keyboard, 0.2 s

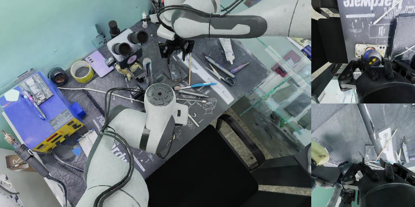R 85 838 477, 5 96 -28, 98 1 22, 62. L 16 865 200, 1 100 0, -60 1 80, 63. Camera 937, 0 95 32, 100 0 0

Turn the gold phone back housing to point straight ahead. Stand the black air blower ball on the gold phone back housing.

R> f5 L> f1 x40
